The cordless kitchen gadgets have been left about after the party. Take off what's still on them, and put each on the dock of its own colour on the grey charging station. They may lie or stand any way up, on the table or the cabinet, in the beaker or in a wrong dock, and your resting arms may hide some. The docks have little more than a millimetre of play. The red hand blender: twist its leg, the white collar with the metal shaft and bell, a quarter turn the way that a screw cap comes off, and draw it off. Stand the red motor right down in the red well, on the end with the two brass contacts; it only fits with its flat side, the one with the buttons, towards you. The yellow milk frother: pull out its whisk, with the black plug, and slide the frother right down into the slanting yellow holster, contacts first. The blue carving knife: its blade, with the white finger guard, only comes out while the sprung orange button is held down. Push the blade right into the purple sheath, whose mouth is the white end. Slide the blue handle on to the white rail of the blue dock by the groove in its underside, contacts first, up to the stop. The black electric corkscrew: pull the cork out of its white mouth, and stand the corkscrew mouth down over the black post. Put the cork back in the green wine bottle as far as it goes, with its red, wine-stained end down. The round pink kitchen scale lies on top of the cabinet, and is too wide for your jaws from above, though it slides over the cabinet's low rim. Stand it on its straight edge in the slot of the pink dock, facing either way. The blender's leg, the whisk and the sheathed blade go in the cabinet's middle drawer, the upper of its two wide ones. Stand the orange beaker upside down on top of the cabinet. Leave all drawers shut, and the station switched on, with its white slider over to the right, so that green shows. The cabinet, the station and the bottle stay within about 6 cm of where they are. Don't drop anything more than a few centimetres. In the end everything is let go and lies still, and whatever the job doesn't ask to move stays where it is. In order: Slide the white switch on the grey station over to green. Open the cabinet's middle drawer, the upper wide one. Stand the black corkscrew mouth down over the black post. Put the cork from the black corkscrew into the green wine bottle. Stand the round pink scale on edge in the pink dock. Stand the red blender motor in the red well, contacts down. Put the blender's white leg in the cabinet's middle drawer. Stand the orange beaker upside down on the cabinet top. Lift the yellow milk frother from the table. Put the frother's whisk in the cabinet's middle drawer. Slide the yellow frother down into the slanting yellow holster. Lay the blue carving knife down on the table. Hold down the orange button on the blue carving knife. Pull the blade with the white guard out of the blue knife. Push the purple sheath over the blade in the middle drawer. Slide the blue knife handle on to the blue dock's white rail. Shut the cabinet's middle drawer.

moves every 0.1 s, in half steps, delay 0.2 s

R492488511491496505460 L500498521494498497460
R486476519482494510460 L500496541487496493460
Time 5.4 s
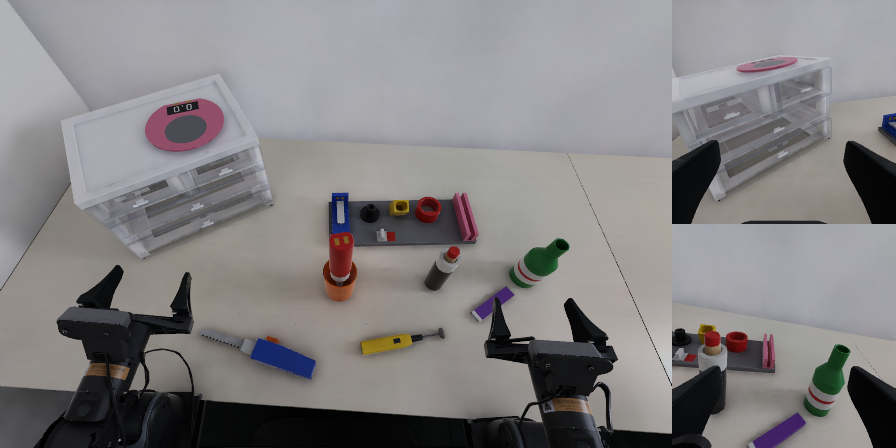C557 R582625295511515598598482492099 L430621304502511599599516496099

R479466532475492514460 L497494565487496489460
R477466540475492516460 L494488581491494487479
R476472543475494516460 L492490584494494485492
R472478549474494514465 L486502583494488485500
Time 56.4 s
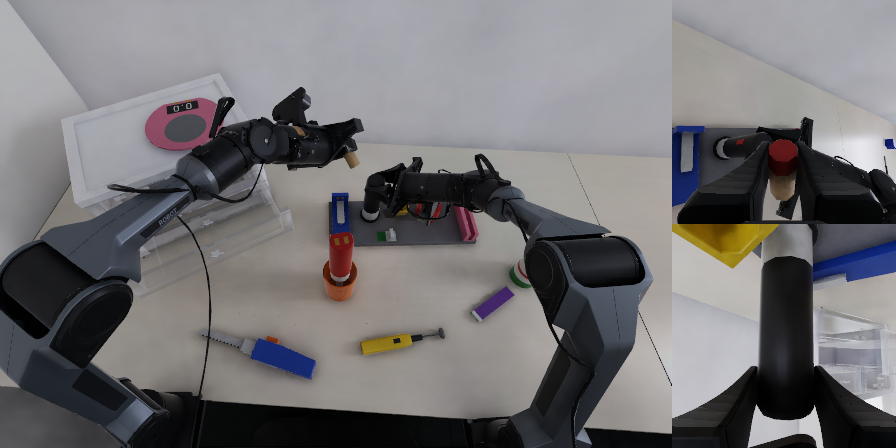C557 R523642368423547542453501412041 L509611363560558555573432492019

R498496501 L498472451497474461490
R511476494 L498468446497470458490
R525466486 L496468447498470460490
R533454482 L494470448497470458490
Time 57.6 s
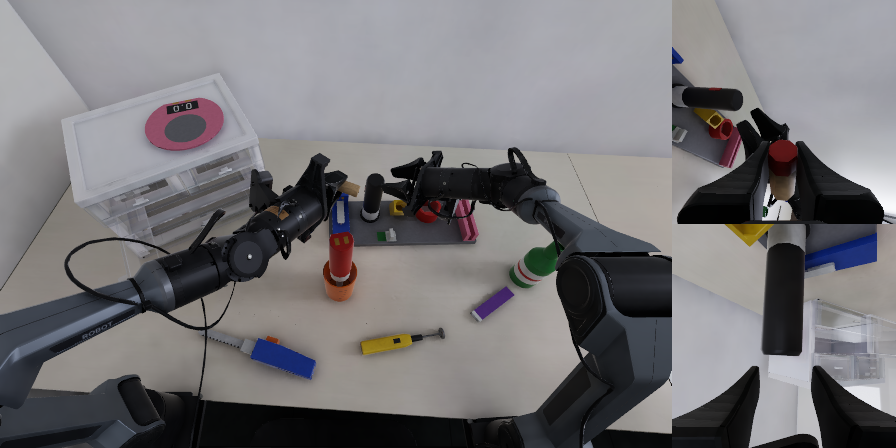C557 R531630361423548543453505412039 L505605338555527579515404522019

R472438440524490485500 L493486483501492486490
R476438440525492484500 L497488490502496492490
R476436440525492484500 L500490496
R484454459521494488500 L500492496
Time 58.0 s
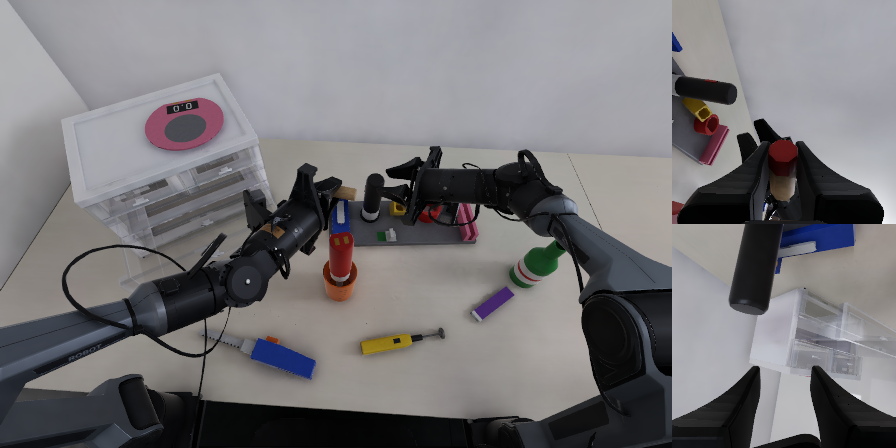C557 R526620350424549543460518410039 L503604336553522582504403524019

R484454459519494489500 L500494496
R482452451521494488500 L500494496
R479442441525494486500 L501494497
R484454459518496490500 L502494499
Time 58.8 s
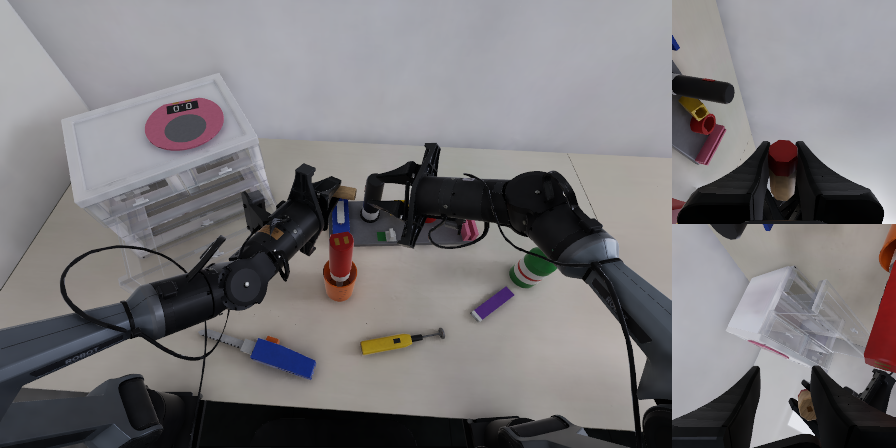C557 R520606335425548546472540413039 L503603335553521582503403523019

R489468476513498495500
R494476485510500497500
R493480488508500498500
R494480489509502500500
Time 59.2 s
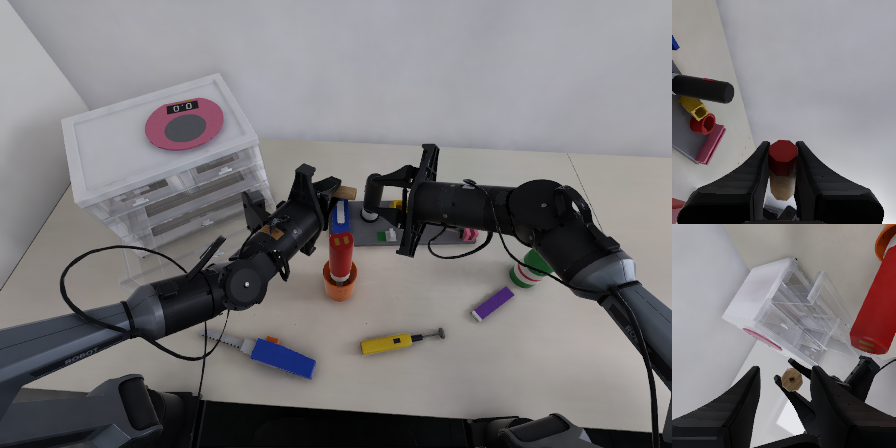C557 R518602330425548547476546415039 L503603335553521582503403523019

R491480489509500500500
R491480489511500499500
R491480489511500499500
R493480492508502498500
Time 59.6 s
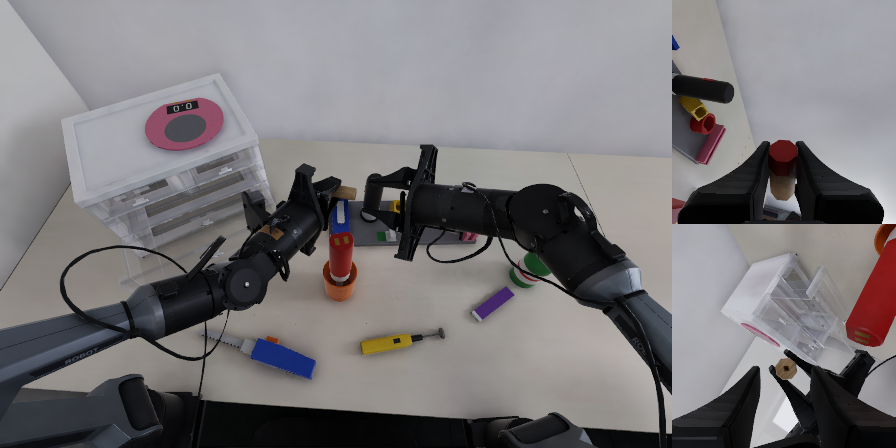C557 R516601328425547547478549416039 L503603335553521582503403523019

R497484495506502499500
R499486498
R501486502505502502500
R501486502505502502500
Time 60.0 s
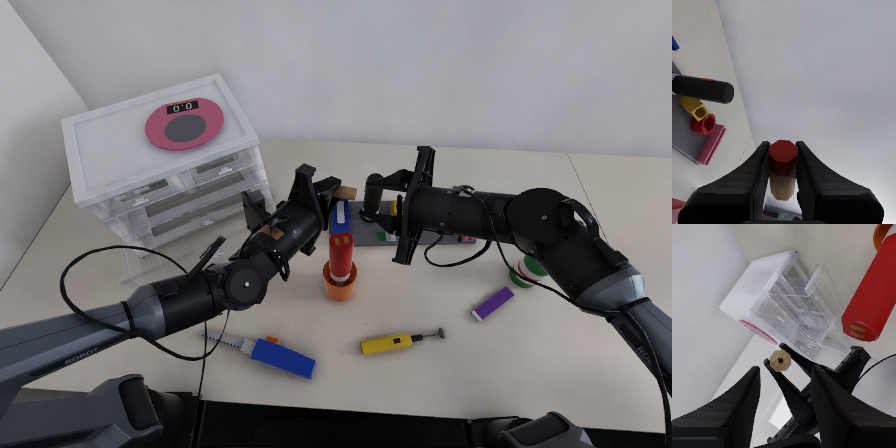C557 R515600327425547547478550416039 L503603335553521582503403523019

R501486502505502502500
R501486502505502502500
R501488502
R498492501
R498496501
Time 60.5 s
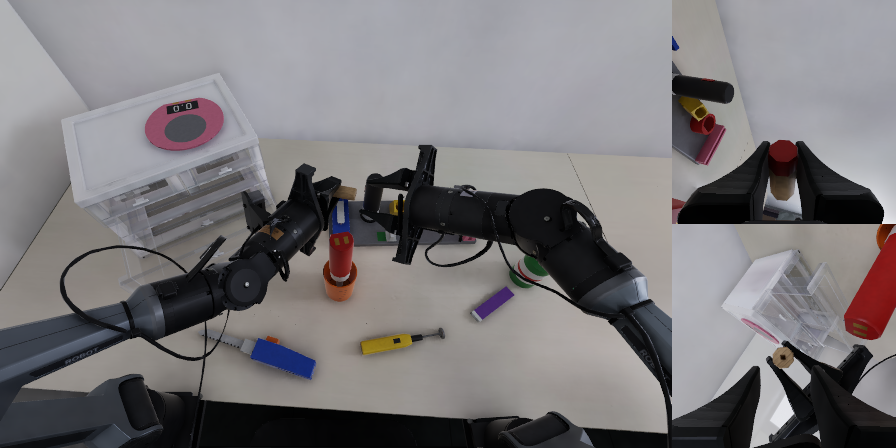C557 R516599327426546549478552417039 L503603335553521582503403523019

hold
hold
hold
R487506509
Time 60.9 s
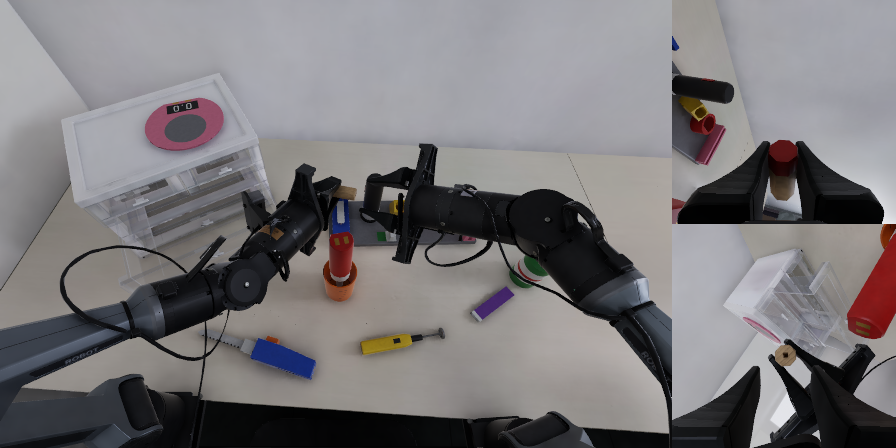C557 R516599327426546549478553418039 L503603335553521582503403523019

R476510515
R477512517
R478512519
R480510518
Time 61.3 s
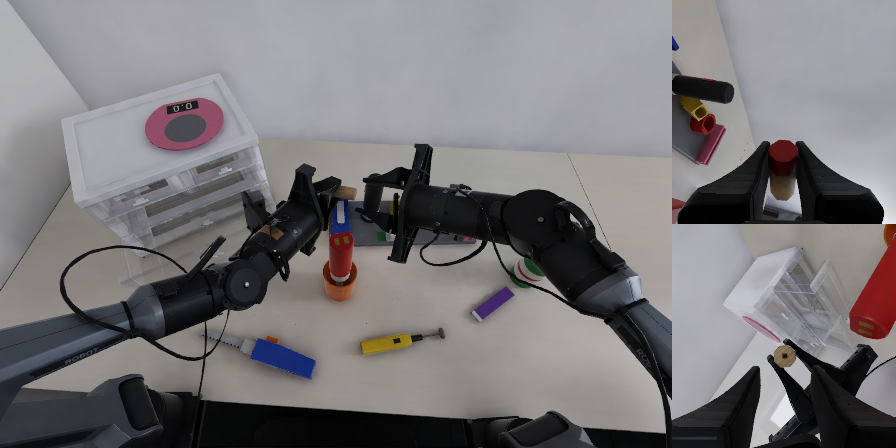C557 R513600328426545549478553418039 L503603335553521582503403523019

R480508518501502502500
R484506516
R485506515
R485508515
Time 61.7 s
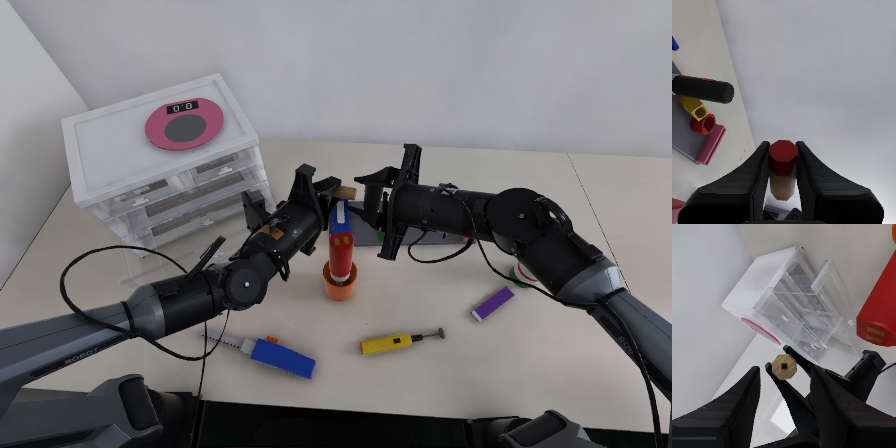C557 R510601330426545550477553418039 L503603335553521582503403523019

R484508513
R484508513
R490504510
R493502508
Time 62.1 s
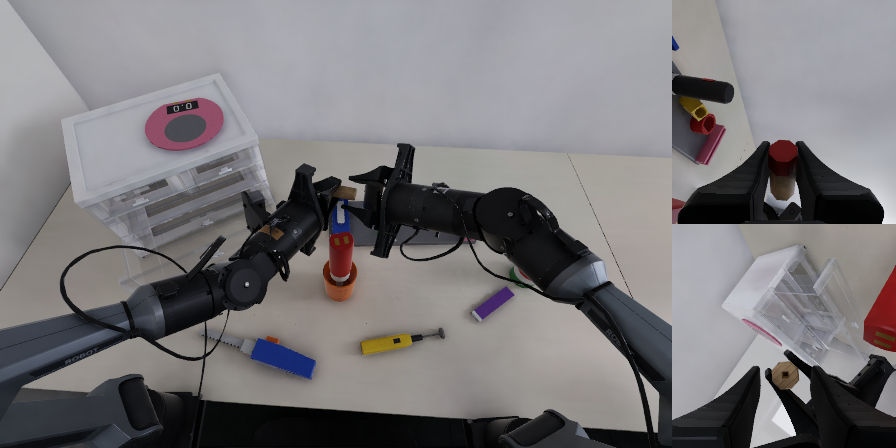C557 R508603331426545550477553418039 L503603335553521582503403523019

R497502506500500500462
R496502505500500500462
R496502505500500500477
R498502505500500500481
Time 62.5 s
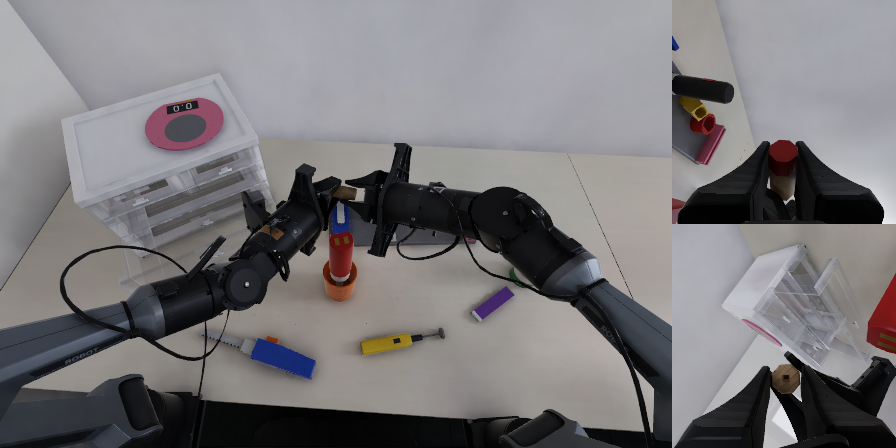C557 R508603331426544550477553418020 L503603335553521582503403523019

R498502505500500500481
R498502505500500500481
R499502503
hold
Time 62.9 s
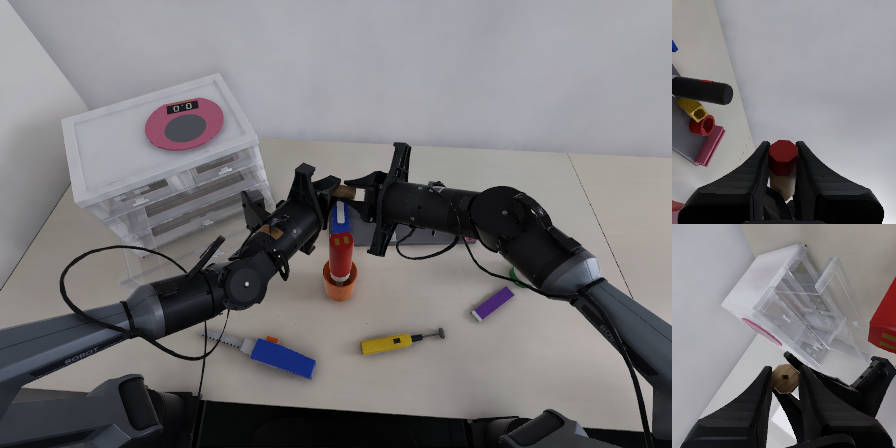C557 R508602332426544550477553419020 L503603335552521583503403522019

L503502496
L503502496
L504502498
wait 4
L502502499498500501522
L502500499498500501522
L502500499498500501517
R500496496 L493502504
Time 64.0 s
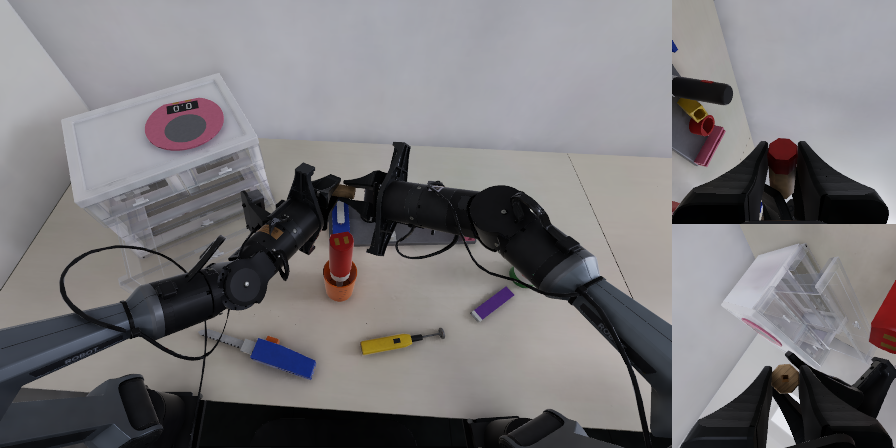C557 R507604332426545550477553418020 L504603335553521582503403522037

R500494496 L491502505
R500494496 L492502507
R500494496 L494502506
R501494497 L495500503
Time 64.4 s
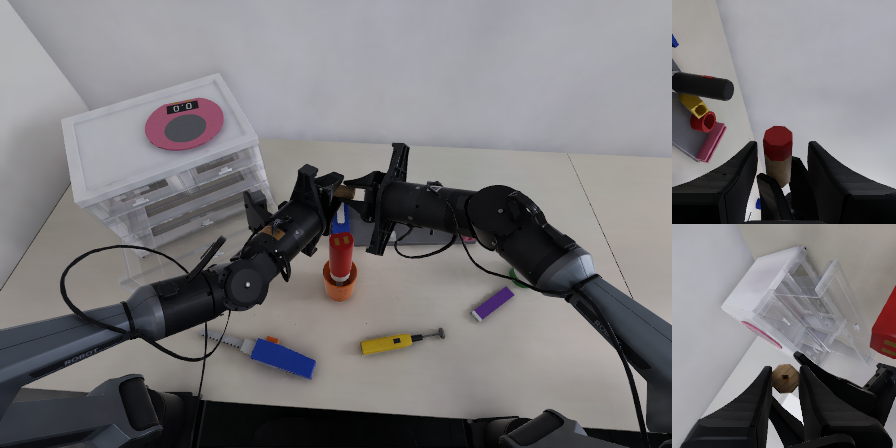C557 R507604333426545550477553418020 L504603335553522582504403523039

R501494497
R501496497 L490498490
L484496479
L474494464
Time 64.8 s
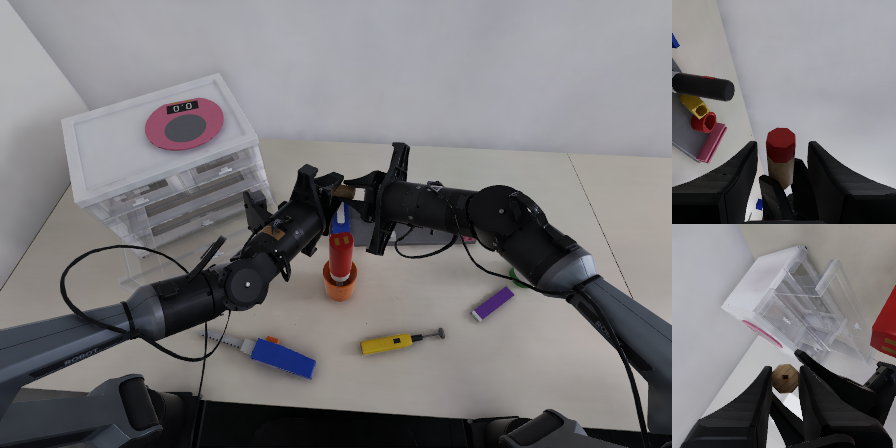C557 R507603332426544550476553419020 L503603334553521582504403523039

L470496455
L472498458
L476500465
R519506497501496493490 L473502497503502510540
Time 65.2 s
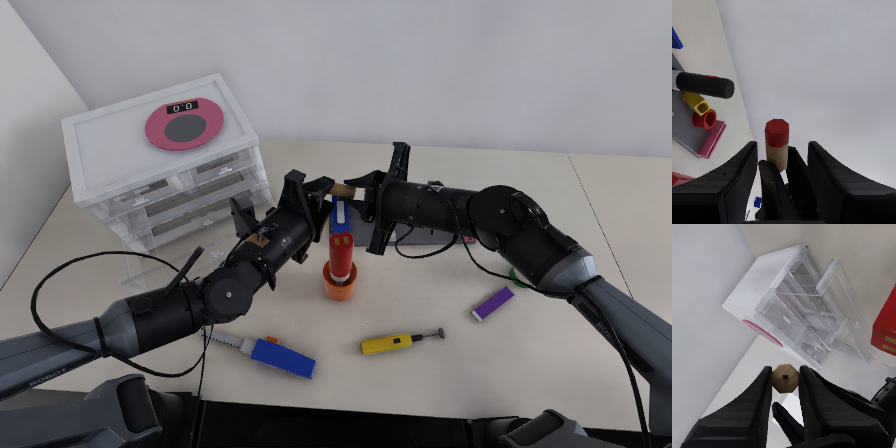C557 R507603332426544550476553419020 L499600329553521582503403523039

R541512496503494485490 L469502522504504516540
R564518497505490472490 L460510547503506526540
R577526494507488464490 L457512558502510533522
R568526495507488467490 L466508551503510530509
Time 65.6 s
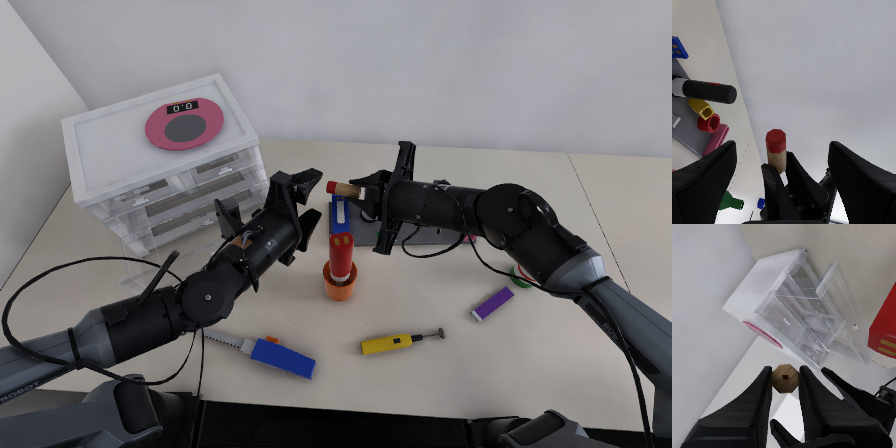C557 R512603332427547549480554418020 L494600331552523582509403522085

R569524492507488467490 L464506552502510533500
R570522494507488467490 L460508556501510536500
R568520495507488467490 L460512556499510535500
R570520494506488465490 L457510558499512535500
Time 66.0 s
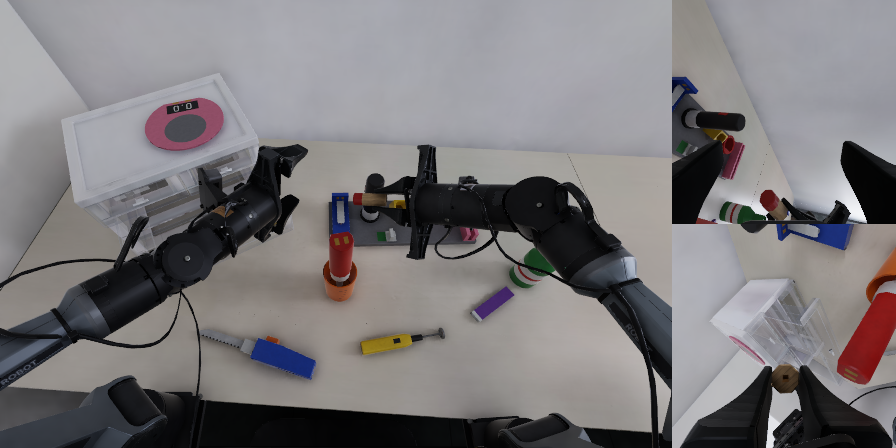C557 R524607330433559546495558419020 L486599340551530581525405520094

R574522493507488464490 L453510560499512535500
R570520494506488465490 L457508555500512532500
R572520494506488465490 L455508555501512531500
R576520492505488463490 L449508558500510534500
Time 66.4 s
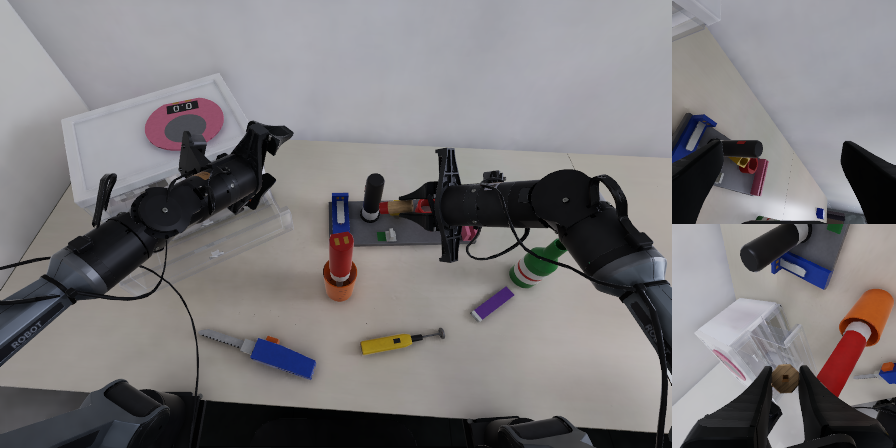C557 R534610329441568543510559420020 L477599350548538579542411517094

R570518494504488466490 L456510552500510532500
R572518494504488466490 L452512554498508533500
R577518494505488463490 L447516557499510535500
R570516494504488466490 L453516551497508531500
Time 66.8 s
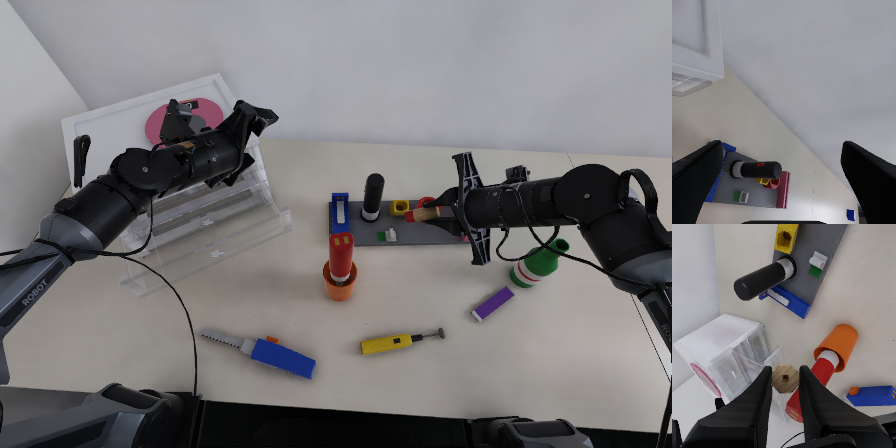C557 R545612328451577541525558422020 L469598359545544577557419513094

R572514494503488464490 L450518555498508533500
R579514493504488461490 L448518558497508536500
R572514494504490466490 L454518553497506531500
R574514493503488464490 L450520555495506532500
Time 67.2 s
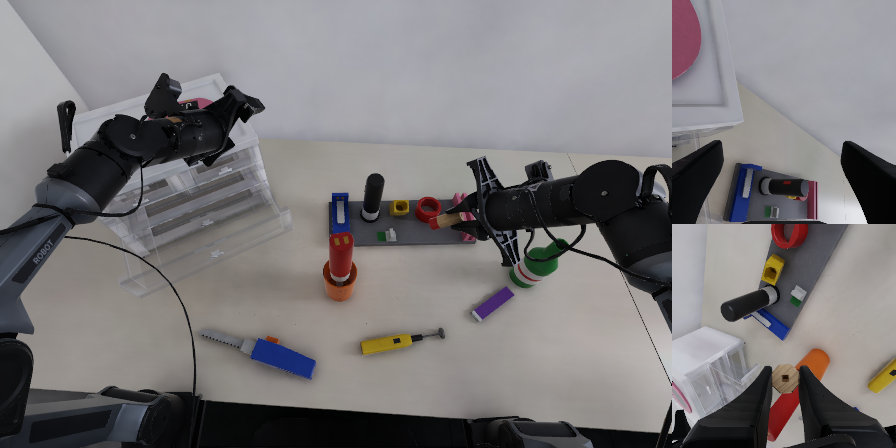C557 R556614327463584540539553425020 L461598368540551576571430510094

R579512493503488464490 L446522559496506534500
R572512494502488467490 L452522554494506531500
R577512494501488465490 L449524556495506532500
R581512494502488462490 L446524559496506534500
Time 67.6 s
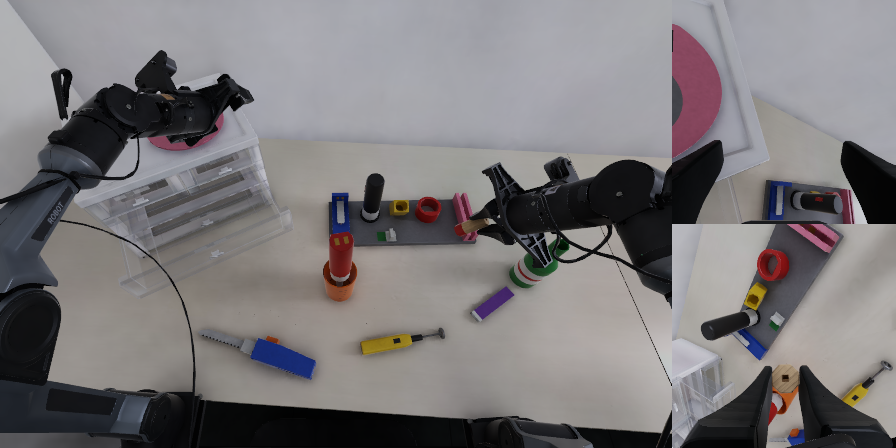C557 R567616325475588539552547428020 L452600378533558574582444508094

R572510494501490465490 L451522552496506530500
R577510494502488462490 L448524554495506532500
R583510493501488461490 L444524556497506536500
R572508494501488465490 L453522547497504531500
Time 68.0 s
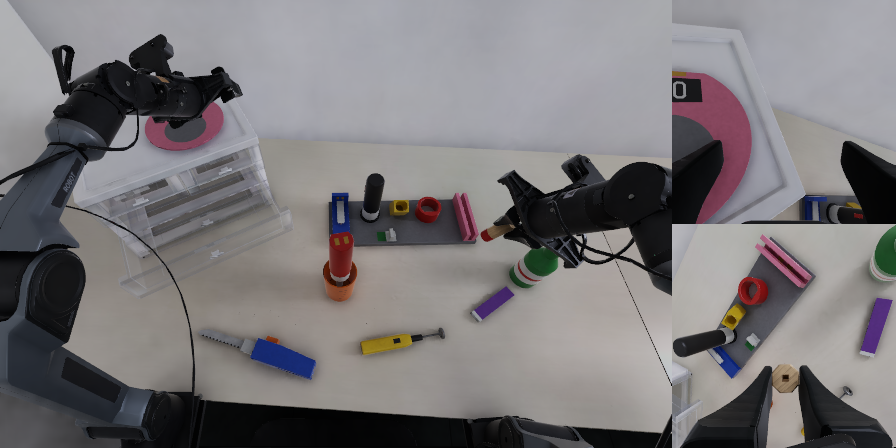C557 R578617324488591539563537432020 L444601387526564573591458505094

R579510495500488463490 L448524547498504533500
R587510496501488461490 L443526554497504536500
R574510498502490467490 L452522545498502529500
R576508497501488465490 L450526546496502530500
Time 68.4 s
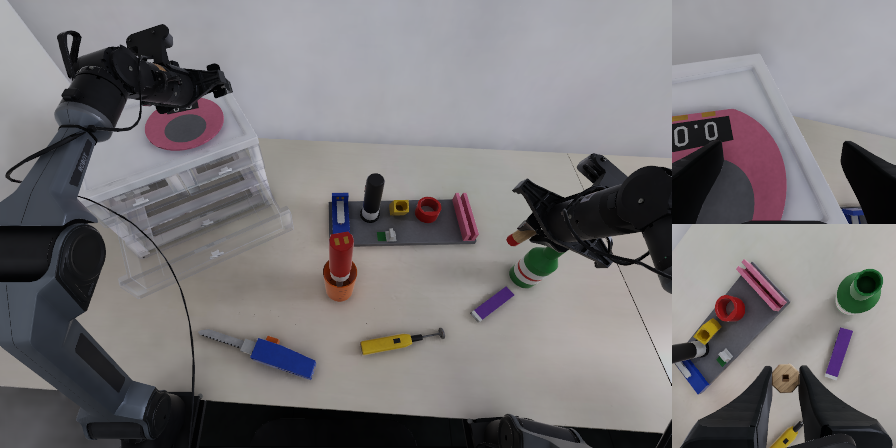C557 R589618323502592539573525436020 L436603395516567573597476501094

R574508498501488465490 L452528545496502530500
R571506497501490465490 L455526543498502529500
R565508498500490468490 L463526532496502523500
R556508499501492472490 L471524523495500516500
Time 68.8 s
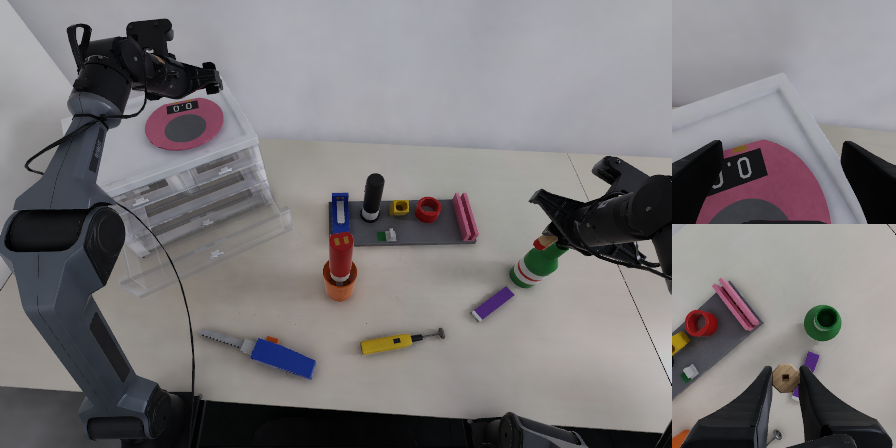C557 R600618322515591540579513440020 L429606403506569572600491499094

R549508498501492477490 L478520519495500512500
R541506500500492479490 L483518514496500509500
R532504500500494484490 L485516510497500506500
R523510501500496488490 L489516506
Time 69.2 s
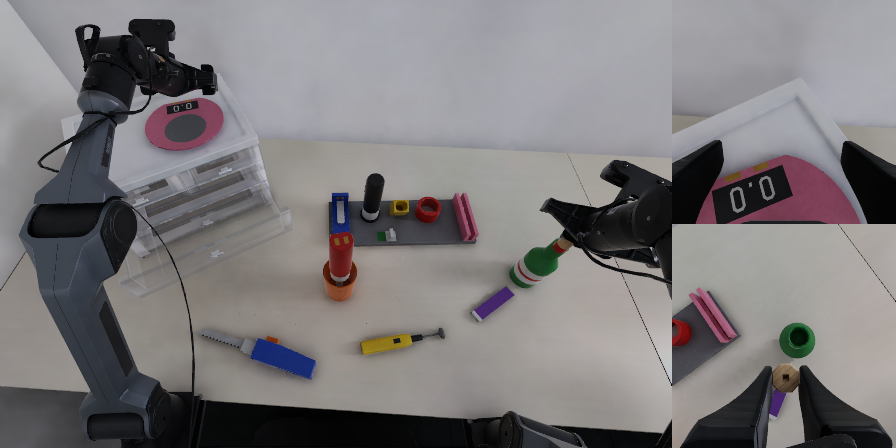C557 R606619321523589540582505443020 L426608406502570571600499498094

R519516501500498491490 L493512504
R515520503501498493490 L495512503
R514520504501498493490 L496512505
R513518502501498493490 L495512503
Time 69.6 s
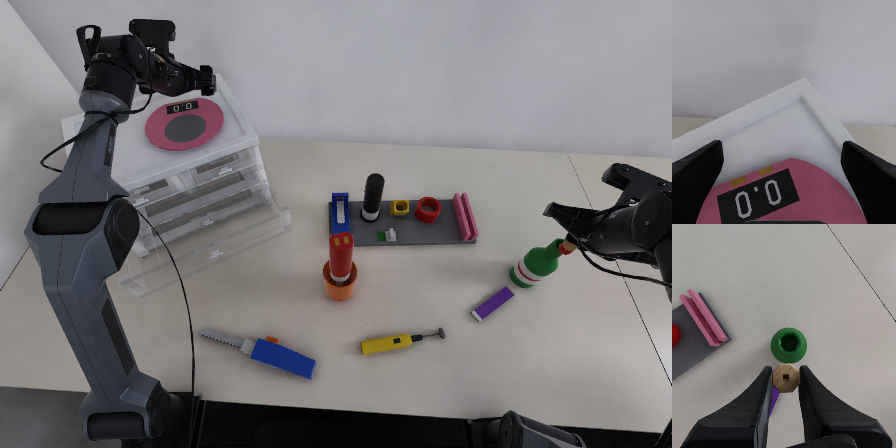C557 R608621321525588540583502444020 L425608406502570571600500498094

R513512502499498494490 L496510502
R511508503 L498506501
R511506503
R511506503
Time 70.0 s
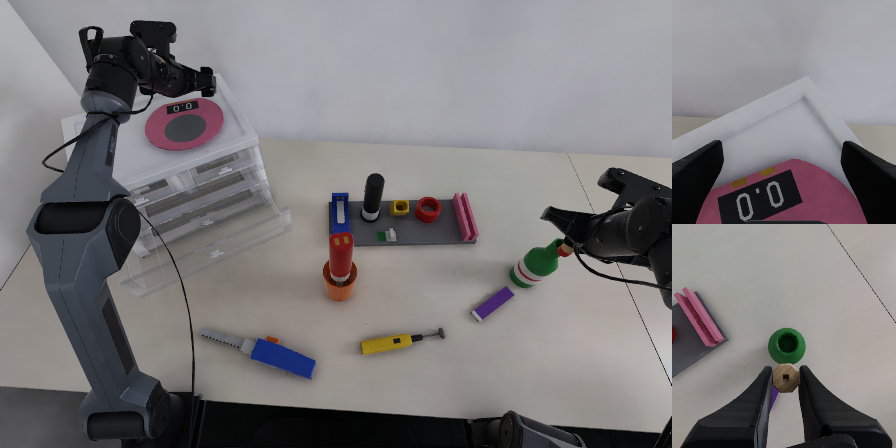C557 R608623321526588541583501444020 L425609407501571571600501498094

R511506503
R508506502
R505506502
R503506501
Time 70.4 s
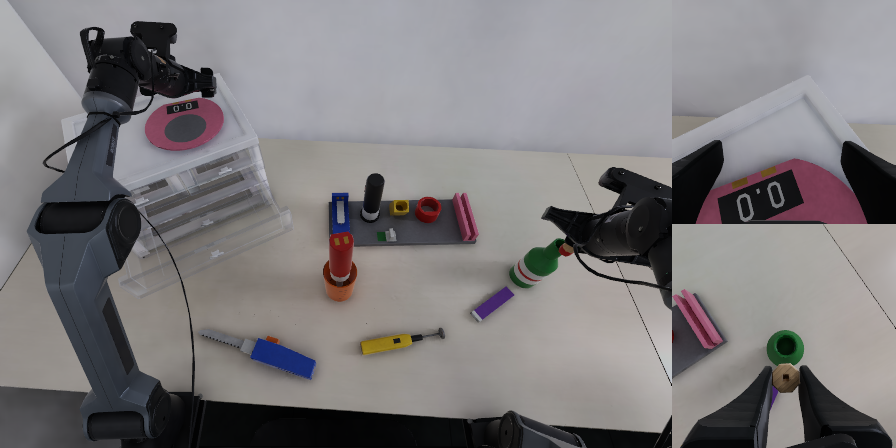C557 R609623322527587541583500445020 L424610407501571571600501498094

hold
hold
hold
hold
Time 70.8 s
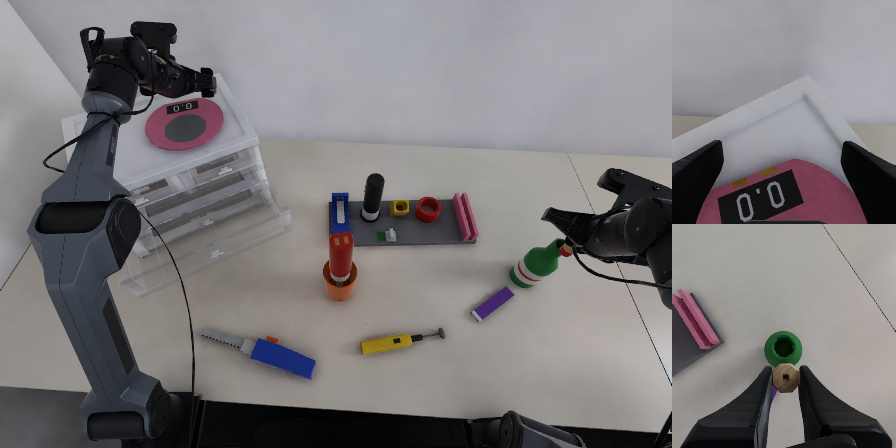C557 R610623322527587541583499445020 L424610407501571570600501498094

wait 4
R508502514 L499510510
R516504530503500501490 L499520519
R518508536 L500532521
R516506537 L501538518
R506504524 L500534512498500501500
R503504514 L498534505497500499500
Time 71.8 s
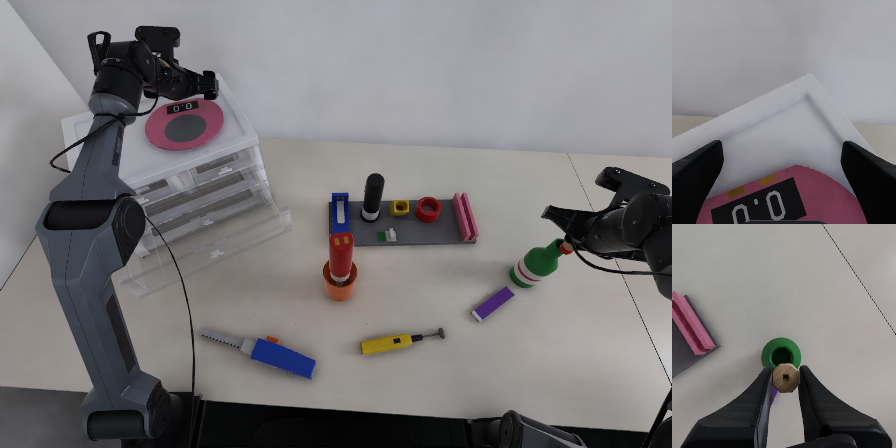C557 R612626325527588540584499445020 L424614409501572570600500498094

R501500506 L498534501496500500500
R499502503 L500534500
R496504500 L502530499
R491504500 L501528497494500501500
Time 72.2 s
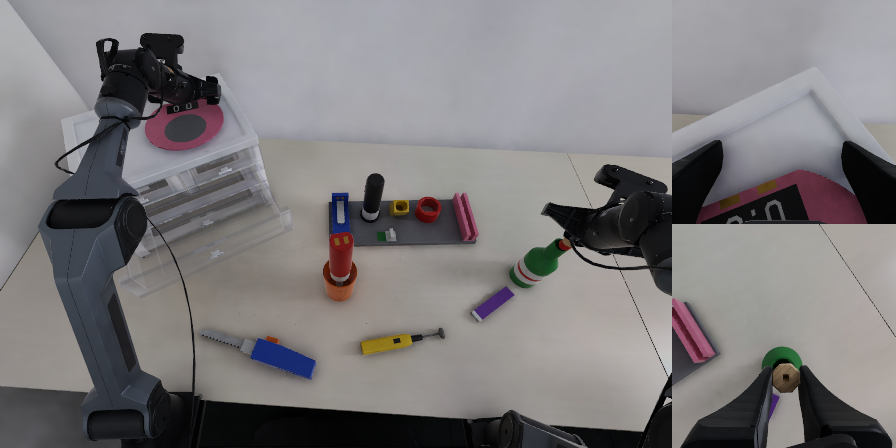C557 R613627327528587541584499445020 L424617410501571570600501498094

R488504500 L500530496491500500500
R486506499 L502528495491500500500
R491506496 L499528482491500500500
R494508494 L500530470491500500500
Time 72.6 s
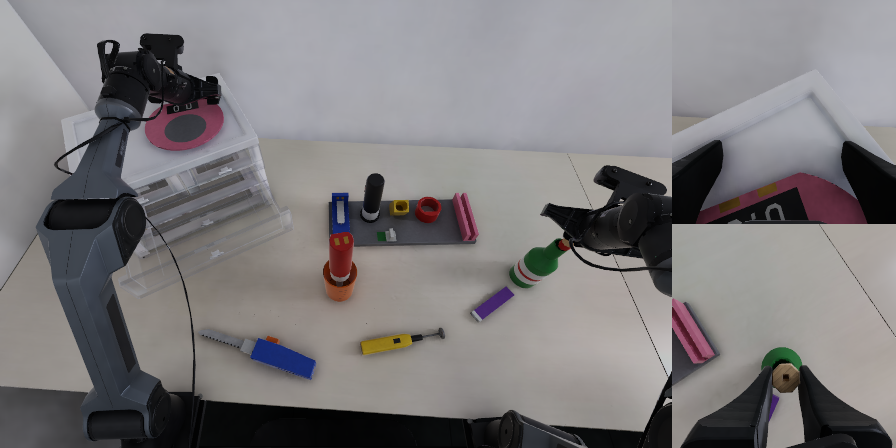C557 R613627327528586542584499446020 L424617410501571571600501499094

R497510495 L499532457486500499500
R498514496 L500536450479502500500
R496516500 L500536445475502500500
R494518501 L500534443475502500500
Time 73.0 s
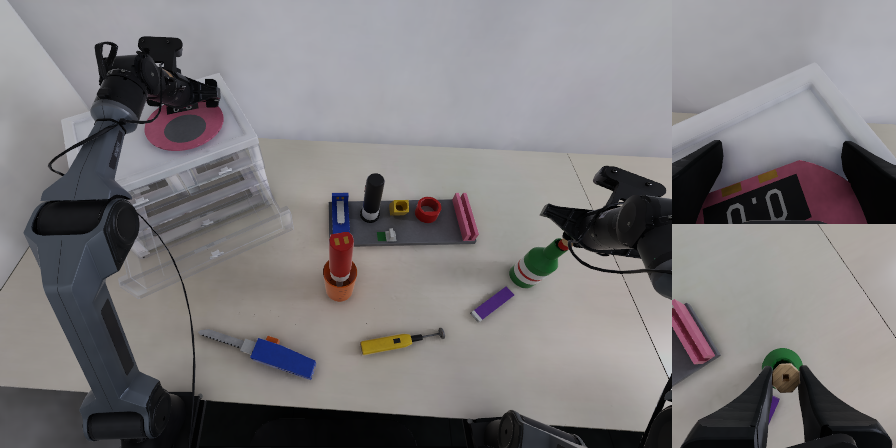C557 R613627327528586542584499446020 L424616407500571570600500499094

R493518499496502505490 L499532436473502501500
R494516497496502505490 L501532436473502501500
R494512497 L500534434473502501500
R496506497 L500534434473502501500
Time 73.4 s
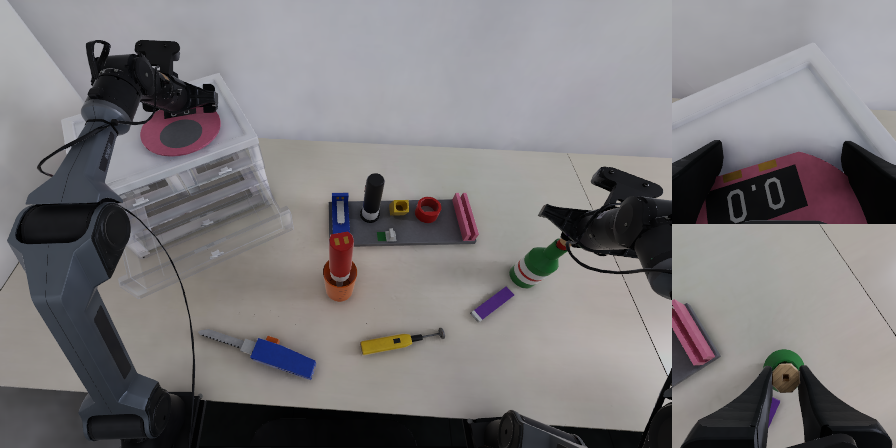C557 R613629328528586542584499446020 L424616400501575566600500499094

R496504497 L500532434473500501500
R496504497 L500534434472500499500
R496504497 L502532433472500499500
R496504497 L501532431472500499500
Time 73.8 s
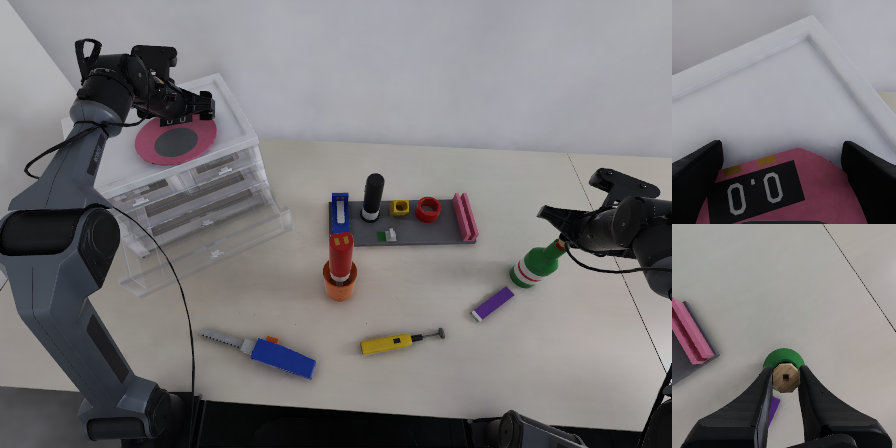C557 R613629328528587542584499446020 L424616393500580560600501498094

R496502497 L500532434472500499500
R496502497 L501532436472500499500
L500532450477500499500
L499530462481500499500
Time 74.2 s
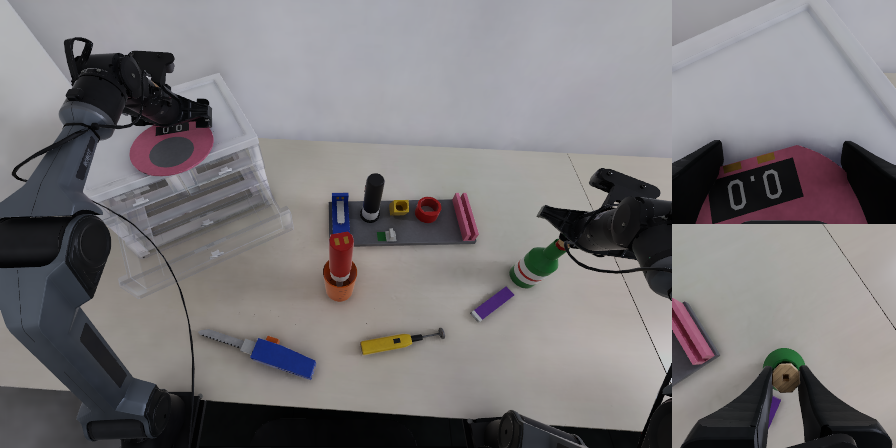C557 R613629327528587542584500445020 L424616386500584555600501498094

L500530470483500498500
L502530474485500497500
L501512481490500499500
L500494488495500498500
